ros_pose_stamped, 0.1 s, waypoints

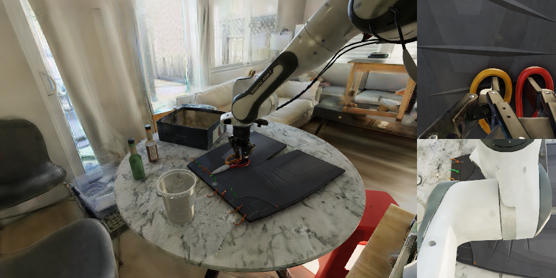R 640 -50 28, 0 0 -100, -100 -2 0, 37. Camera 112 516 515, 72 -53 -45, -61 -79 -3
pose: {position: {x: 0.6398, y: -0.0498, z: 0.0280}, orientation: {x: 0.713, y: -0.701, z: -0.001, w: 0.000}}
gripper: {position: 0.0366}

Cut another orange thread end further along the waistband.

pose: {position: {x: 0.6397, y: -0.0336, z: 0.0281}, orientation: {x: 0.712, y: -0.702, z: 0.000, w: 0.002}}
gripper: {position: 0.0365}
